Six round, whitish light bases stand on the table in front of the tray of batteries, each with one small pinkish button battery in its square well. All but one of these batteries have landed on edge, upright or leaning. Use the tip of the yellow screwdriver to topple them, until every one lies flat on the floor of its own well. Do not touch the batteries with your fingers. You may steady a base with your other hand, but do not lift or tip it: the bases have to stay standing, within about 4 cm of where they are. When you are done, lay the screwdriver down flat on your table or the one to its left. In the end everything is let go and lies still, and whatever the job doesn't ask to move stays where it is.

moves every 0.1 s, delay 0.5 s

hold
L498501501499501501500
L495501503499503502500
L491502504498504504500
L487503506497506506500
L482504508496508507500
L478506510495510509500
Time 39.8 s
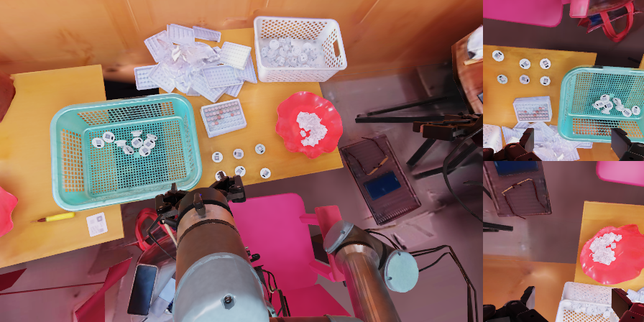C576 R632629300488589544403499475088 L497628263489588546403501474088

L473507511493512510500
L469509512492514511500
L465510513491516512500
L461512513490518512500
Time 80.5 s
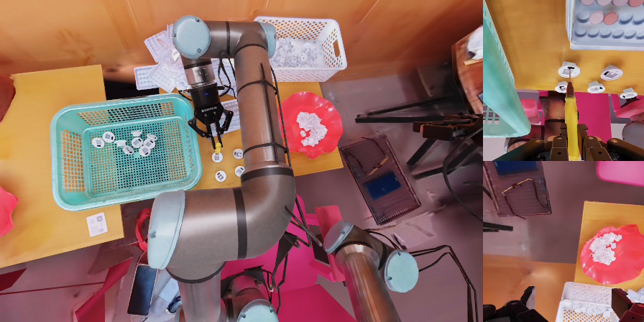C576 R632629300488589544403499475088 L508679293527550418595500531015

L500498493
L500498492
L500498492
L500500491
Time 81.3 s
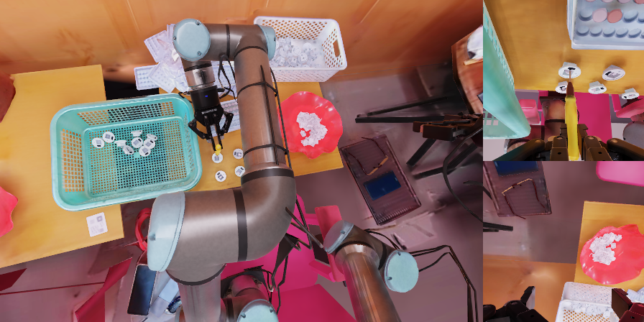C576 R632629300488589544403499475088 L508679292527550418595500531015

L500493498
L499489499
L499486499
L501484493500503500490
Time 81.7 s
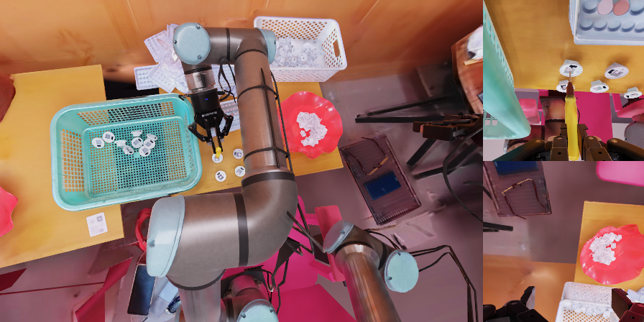C576 R632629300488589544403499475088 L508680290527550418595500531015

L502482486500505500490
L504480478500507500490
L505479473500509500490
L506479469500510500490
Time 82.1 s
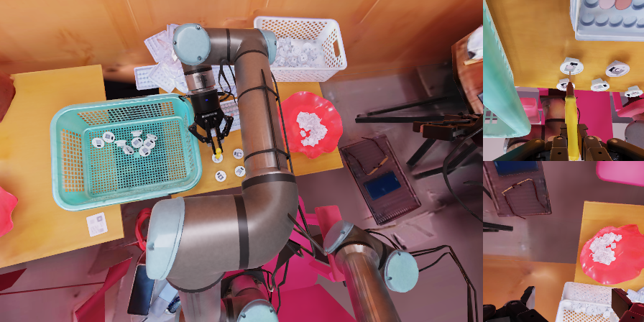C576 R632629300488589544403499475088 L508679289527550418595500531015

L506478468500510500490
L505481471500510500490
L505483475500510500490
L503488482500508500490
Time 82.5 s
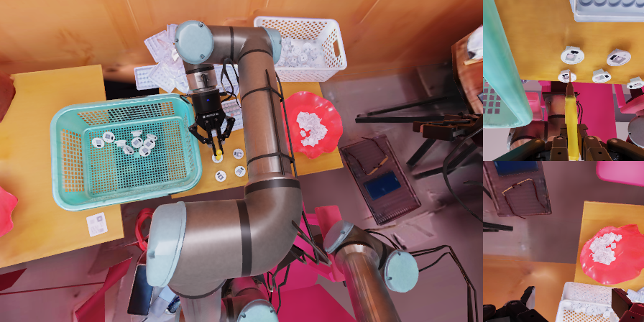C576 R632629300488589544403499475088 L509675287524550417596500528015

L502492489500506500490
L501495494500503500490
L500497497
L500498499
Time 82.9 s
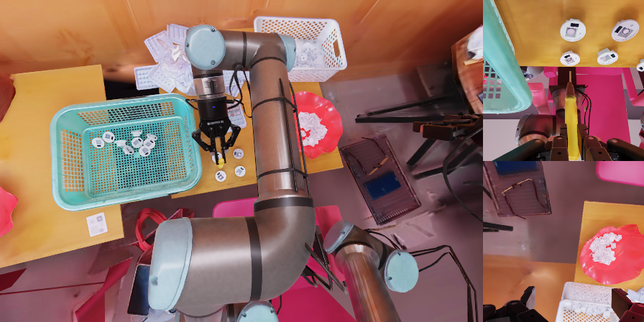C576 R632629300488589544403499475088 L510670279517550415598500520015

hold
hold
hold
hold
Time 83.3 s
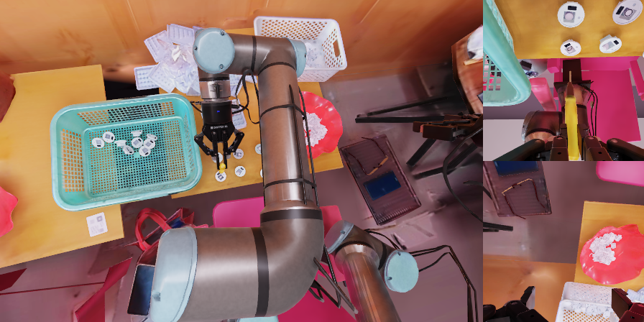C576 R632629300488589544403499475088 L511668276513550414599500515015

L500505500
L500509500
L500514500
L500517500
L500519500
L500520500
L500520500
L500520500
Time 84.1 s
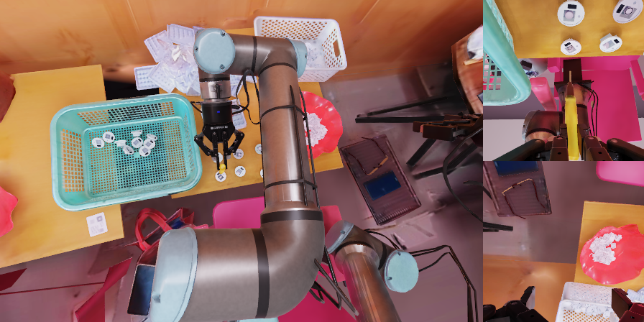C576 R632629300488589544403499475088 L511668276512550414599500514015

L500520500
L500519500
L500519500
L500518500
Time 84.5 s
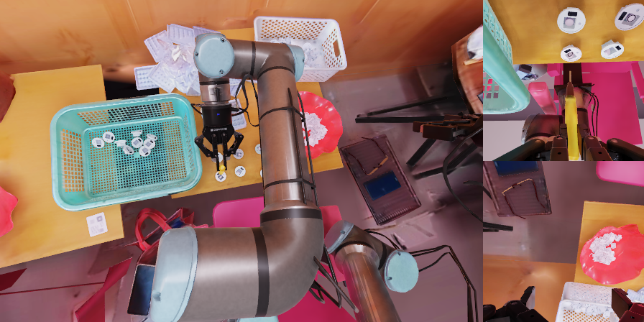C576 R632629300488589544403499475088 L511672276512550414599500514015

L500516500
L500513499
L501510499
L502507498
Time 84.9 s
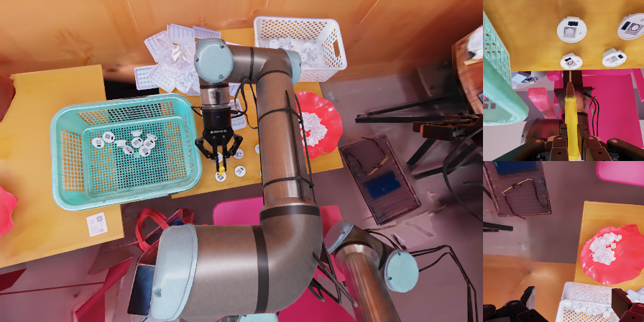C576 R632629300488589544403499475088 L511676276512550414599500514015

L503505497
L504503496
L504502496
L504501496
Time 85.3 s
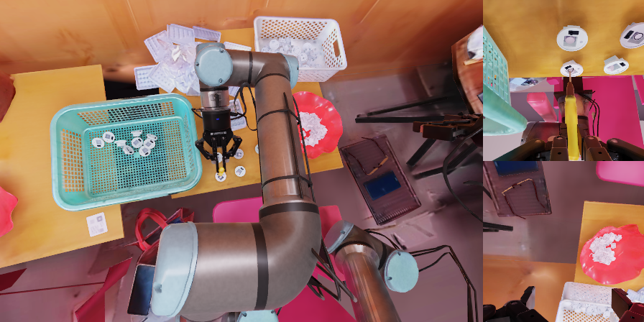C576 R632629300488589544403499475088 L511679276512550414599500514015

L503500497
L501499499
L500497500
L499495501
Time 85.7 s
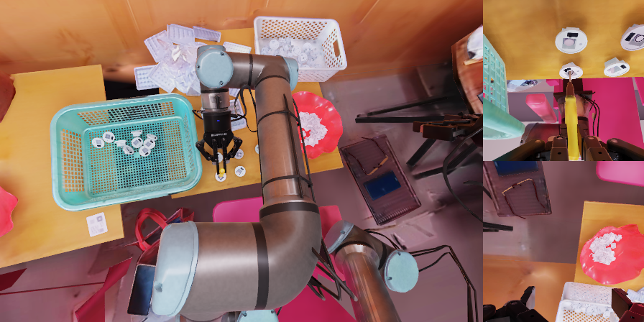C576 R632629300488589544403499475088 L511680275512550414599500514015

L499493501
L499492501
L501493499
L502494497
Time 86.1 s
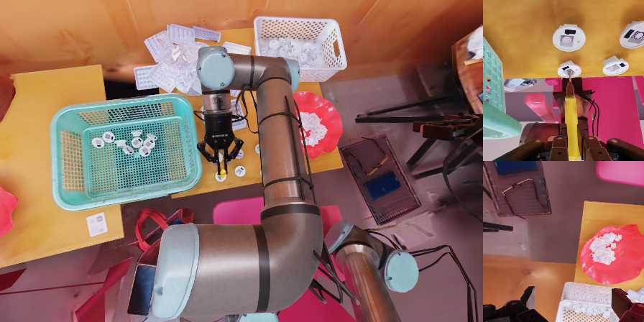C576 R632629300488589544403499475088 L512680274512550414599500514015

L503496496
L505498495
L505501494
L505502494
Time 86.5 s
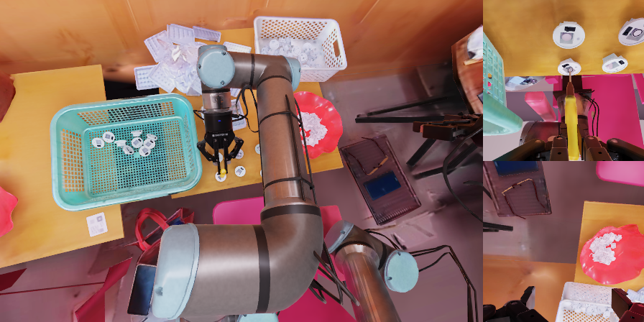C576 R632629300488589544403499475088 L512679275512550414599500514015

L504504496
L503505497
L501505499
L500505501
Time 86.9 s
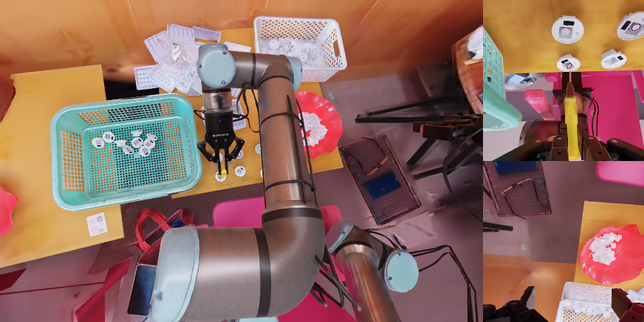C576 R632629300488589544403499475088 L513678274512550414599500514015

L498503502
L497502503
L496502504
L495502505
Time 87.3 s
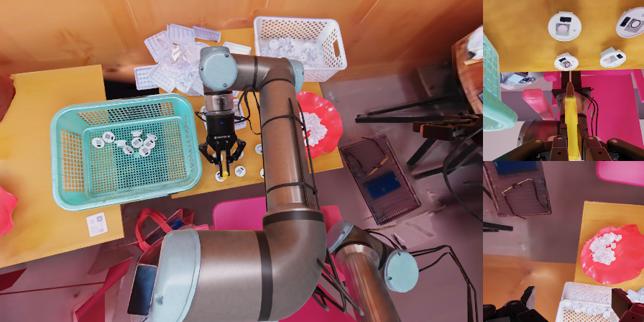C576 R632629300488589544403499475088 L513678273512550414599500514015

L494502506
L494502506
L494503506
L494505506
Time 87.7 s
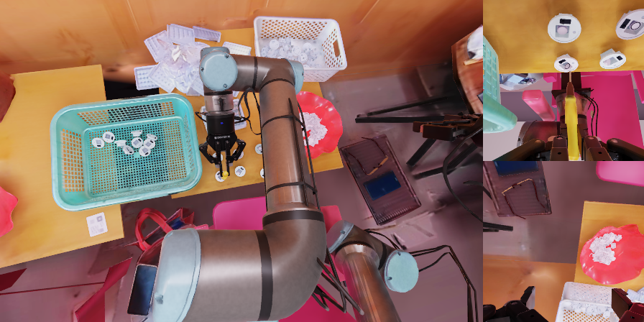C576 R632629300488589544403499475088 L513679273512550414599500514015

L495504505
L496503504
L498499502
L499494501
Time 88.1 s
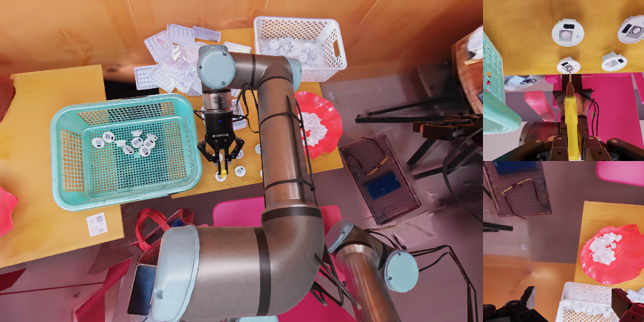C576 R632629300488589544403499475088 L512679274512550414599500514015

L499491500
L499488500
L508485503
L517481505
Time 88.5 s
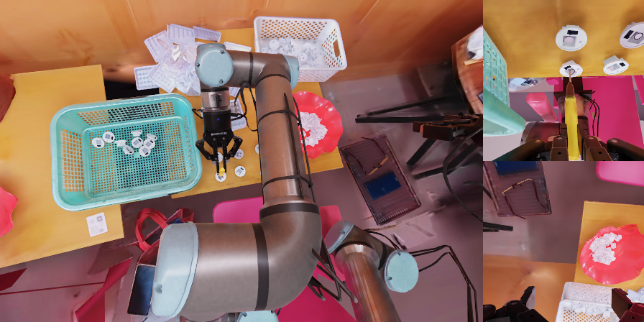C576 R632629300488589544403499475088 L511679276512550414599500514015

L527479508
L534477510
L537475511
L539475511
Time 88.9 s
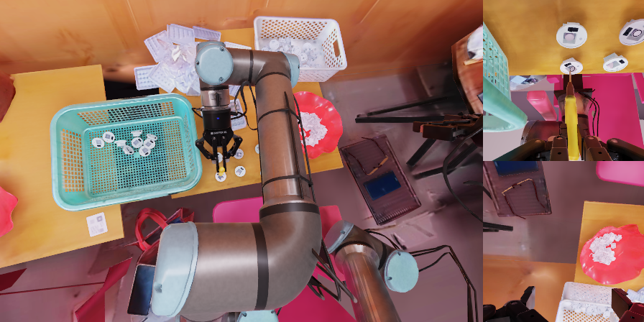C576 R632629300488589544403499475088 L511677276512550414599500514015

L535477510
L531480508
L522487506
L514492504
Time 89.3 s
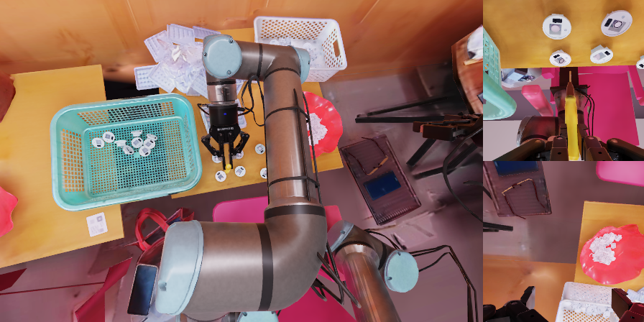C576 R632629300488589544403499475088 L516673277512550414599500514015

L508496502
L504499501
L502500501
hold
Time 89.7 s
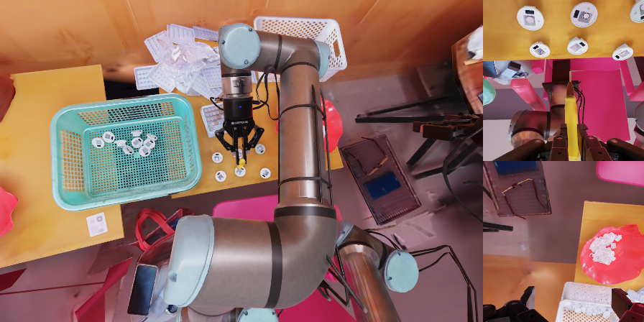C576 R632629300488589544403499475088 L525667280512550414599500514015

hold
hold
hold
hold
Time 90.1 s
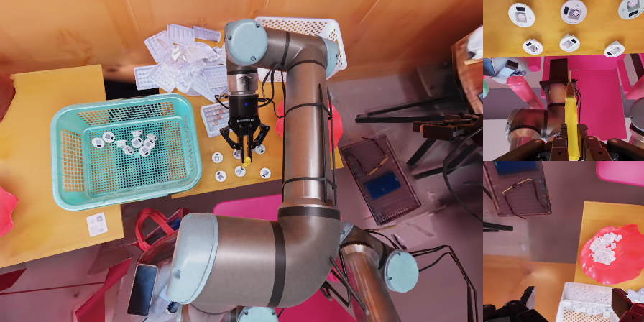C576 R632629300488589544403499475088 L527665280512550414599500514015

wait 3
L500505500
L500510499
L500516499
L500519499
L500521499
L500522500
L500522500
L500522500
L500522500
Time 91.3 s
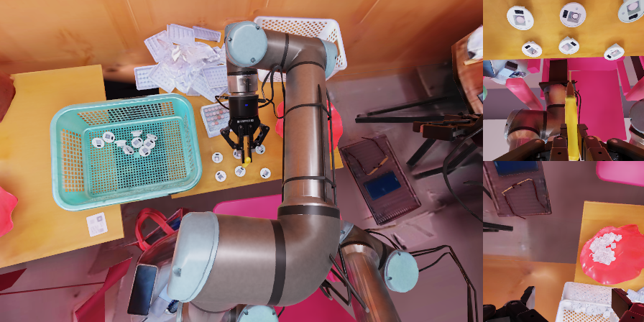C576 R632629300488589544403499475088 L528667281513550414599500514015

L500521500
L500519499
L500518499
L500515499
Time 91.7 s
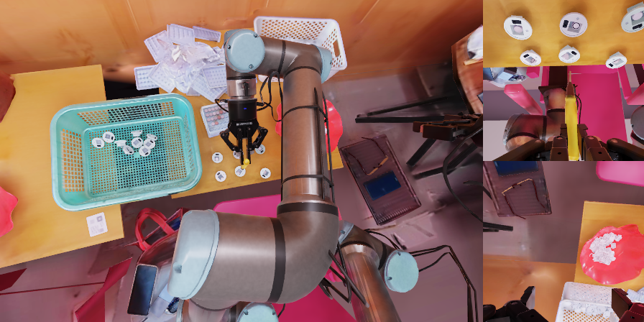C576 R632629300488589544403499475088 L528672281513550414599500514015

L500512499
L499508498
L498505498
L497503497
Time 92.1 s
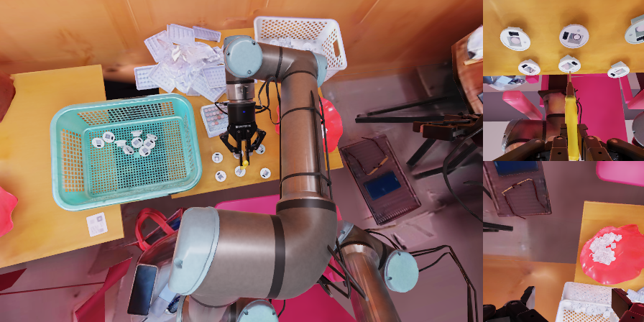C576 R632629300488589544403499475088 L528677281513550414599500514015

L497501496
L496500496
L497499495
L498498497
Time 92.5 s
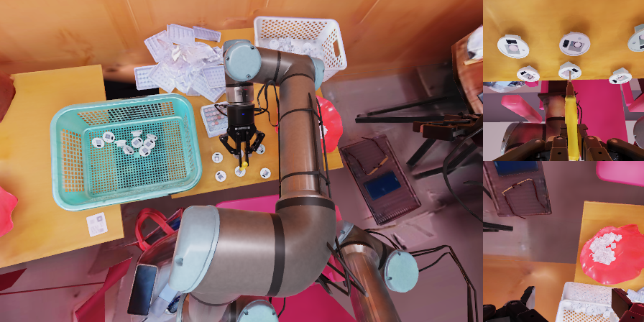C576 R632629300488589544403499475088 L527680280513550414599500514015

L499497498
L500495500
L500494501
L500492501
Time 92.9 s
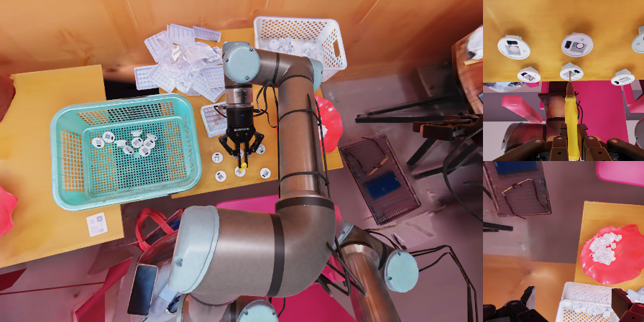C576 R632629300488589544403499475088 L527681280512550414599500514015

L500490501
L499491499
L498492497
L497494495
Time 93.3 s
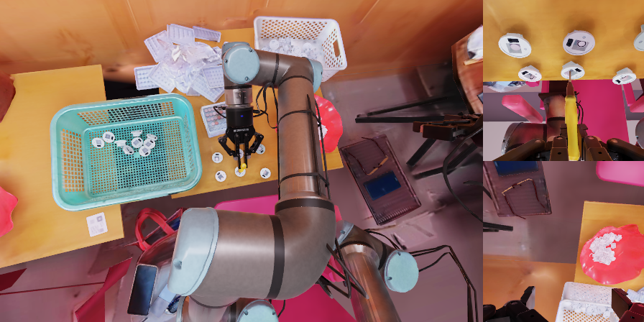C576 R632629300488589544403499475088 L527681279512550414599500514015

L495496494
L495499493
L495501493
L496503495
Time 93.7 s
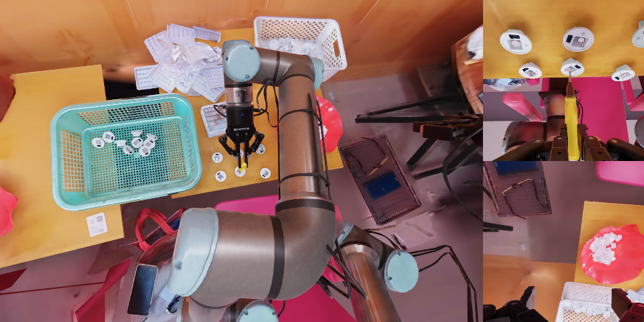C576 R632629300488589544403499475088 L527679279512550414599500514015

L497504497
L499503499
L500502500
L501501502
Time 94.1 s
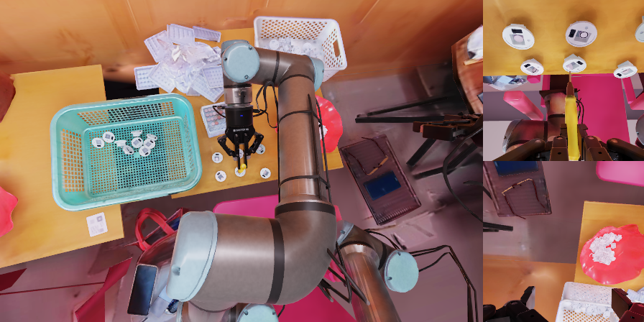C576 R632629300488589544403499475088 L526678278512550414599500514015

L502500503
L503500504
L504500506
L505500506
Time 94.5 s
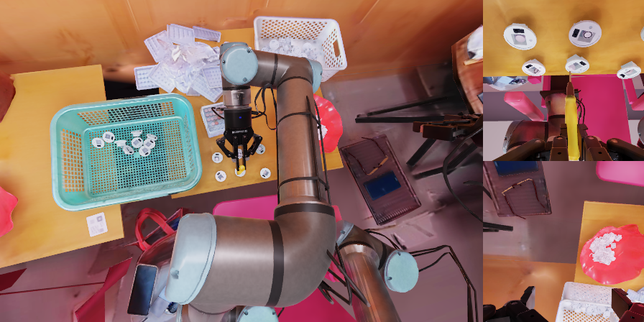C576 R632629300488589544403499475088 L525679277512550414599500514015

L505500506
L505501507
L505503507
L504502506
L504501504
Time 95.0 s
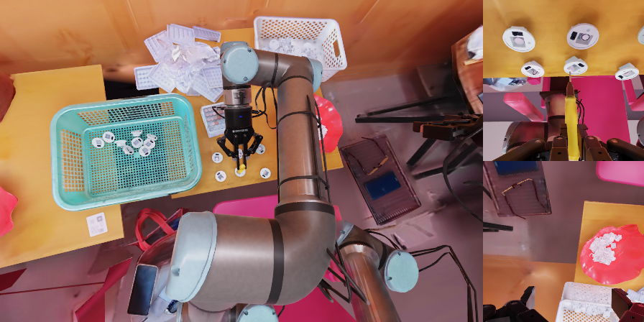C576 R632629300488589544403499475088 L526679278513550414599500514015

L502497502
L501493501
L501489500
L500487500
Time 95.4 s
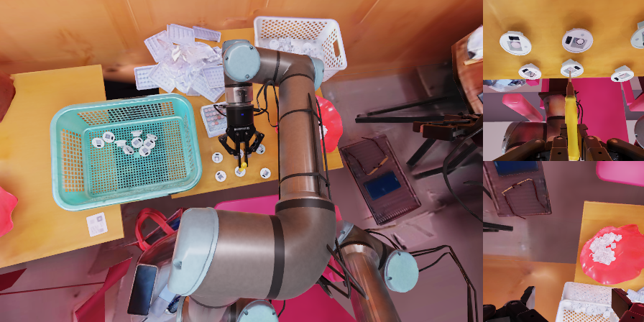C576 R632629300488589544403499475088 L527679280513550414599500514015

L493483496
L485480491
L477478487
L471476484
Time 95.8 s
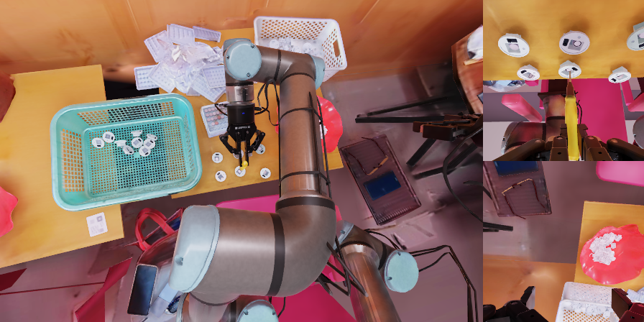C576 R632629300488589544403499475088 L528679281513550414599500514015

L468475482
L467475480
L470478482
L474481484
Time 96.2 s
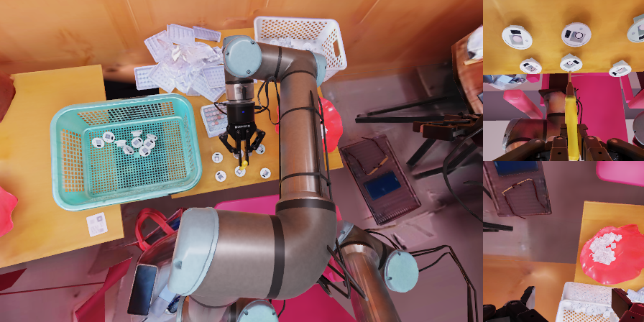C576 R632629300488589544403499475088 L526676280512550414599500514015

L482486489
L488491492
L493494495
L496497497
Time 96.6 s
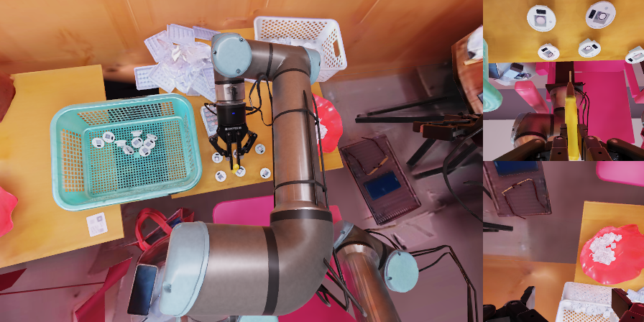C576 R632629300488589544403499475088 L519670276512550414599500514015

L498498498
L499498499
hold
hold
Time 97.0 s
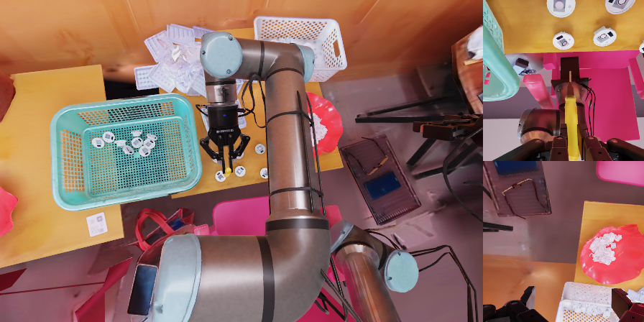C576 R632629300488589544403499475088 L514667273513550414599500514015

hold
hold
hold
hold
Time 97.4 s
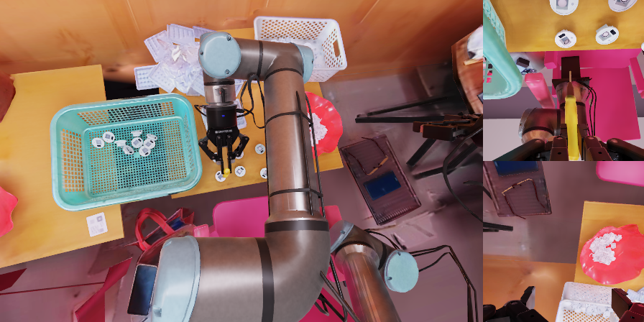C576 R632629300488589544403499475088 L514666273512550414599500514015

L500505500
L500510500
L500515500
L500518500
L500520500
L500521500
L500522500
L500522500
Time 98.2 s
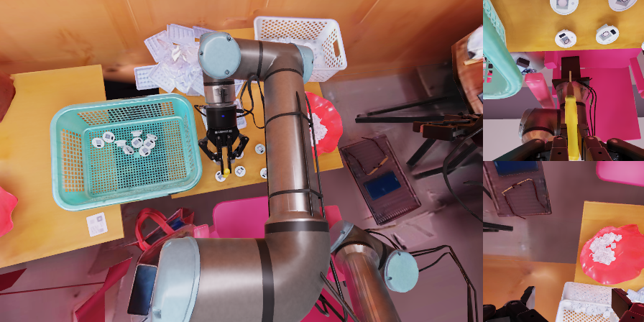C576 R632629300488589544403499475088 L514666273512550414599500514015

L500521500
L500520500
L500518500
L500516500
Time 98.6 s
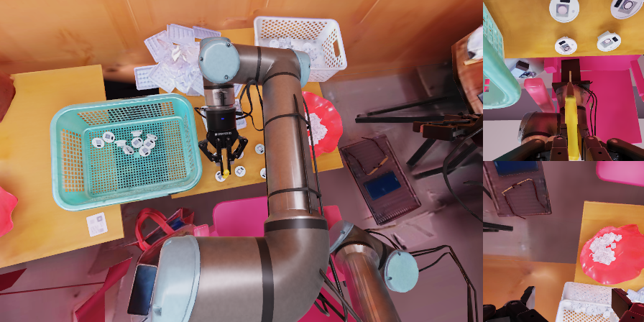C576 R632629300488589544403499475088 L514671273512550414599500514015

L500513500
L500510500
L500507500
L499505501
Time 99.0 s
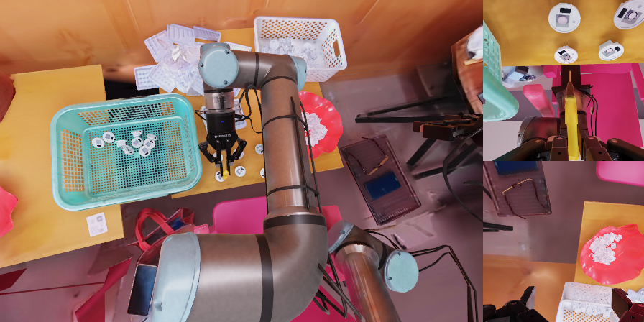C576 R632629300488589544403499475088 L514675273512550414599500514015

L498504502
L497503503
L496502504
L495501505
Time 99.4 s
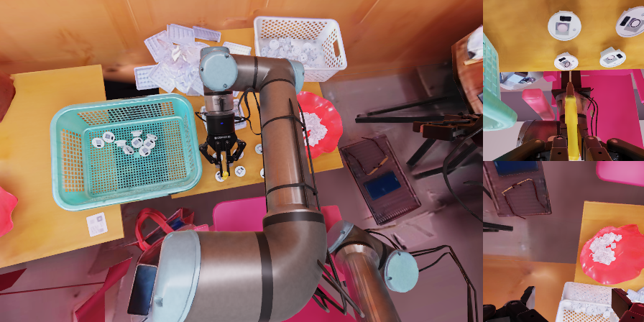C576 R632629300488589544403499475088 L514678273512550414599500514015

L495501506
L495501506
L495503506
L494504507
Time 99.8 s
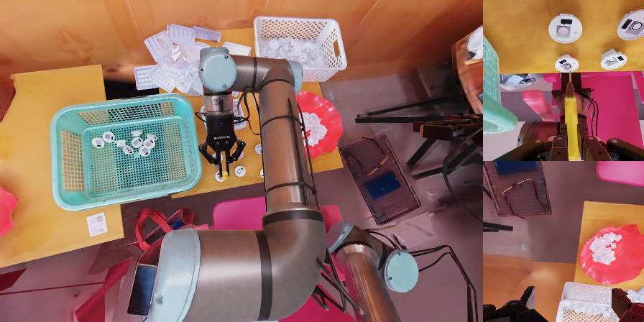C576 R632629300488589544403499475088 L513679273512550414599500514015

L495504505
L496503504
L498498502
L499494501
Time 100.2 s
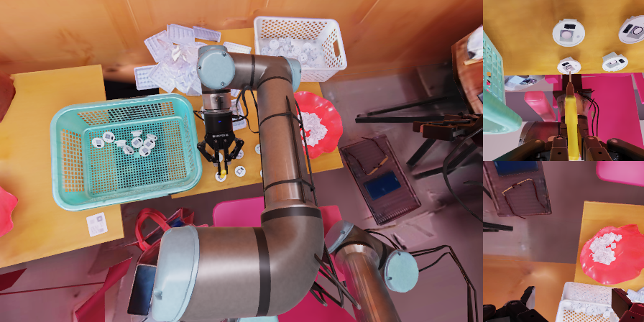C576 R632629300488589544403499475088 L512679274512550414599500514015

L500491501
L500488500
L505489500500499500490
L509489501500497500490
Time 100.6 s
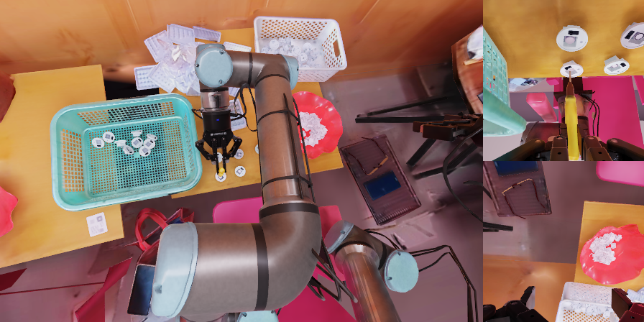C576 R632629300488589544403499475088 L511679275512550414599500514015

L514493501500496500490
L517495502500495500490
L519497501500494500490
L520499501500494500490
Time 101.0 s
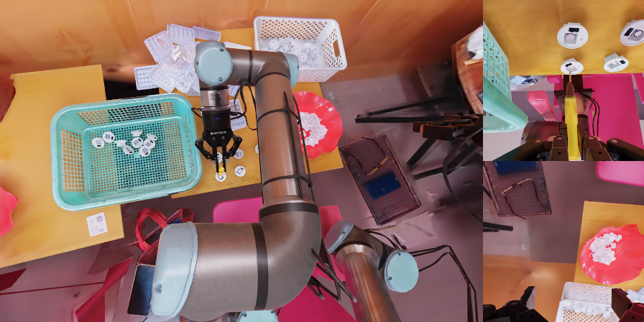C576 R632629300488589544403499475088 L511678276512550414599500514015

L520500501500494500490
L520500501500494500490
L520500501500493500490
L520500501500493500490
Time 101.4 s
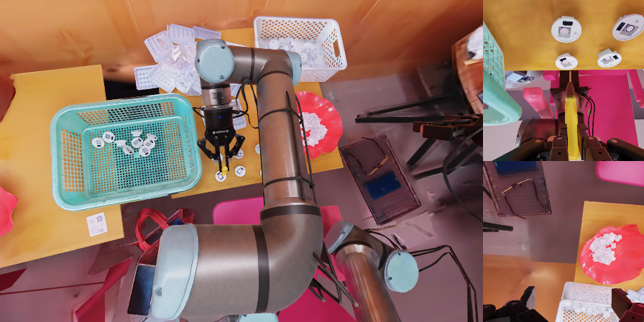C576 R632629300488589544403499475088 L513676276515550415599500517015

L520501501500493500490
L520501502500493500490
L520501502500494500490
L520501502500494500490
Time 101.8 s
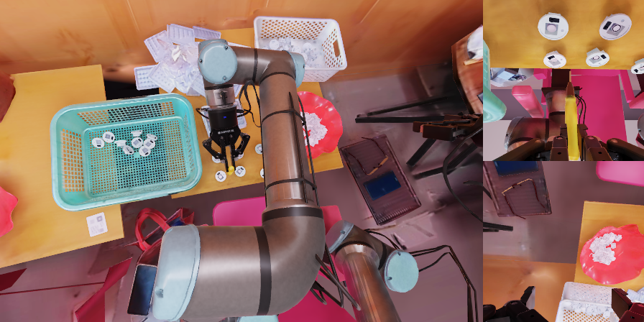C576 R632629300488589544403499475088 L517675276519550415598500522015

L520500501500494500490
L520500501500494500490
L524495501500493500490
L528490502500493501490
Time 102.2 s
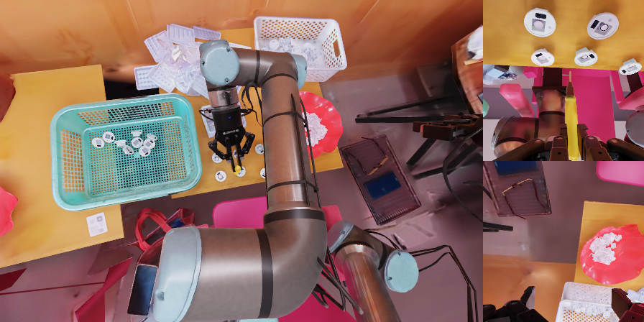C576 R632629300488589544403499475088 L523675276524550417596500528015

L532485502500493501490
L536481502500494500490
L538479502500494500490
L539477502499494500490
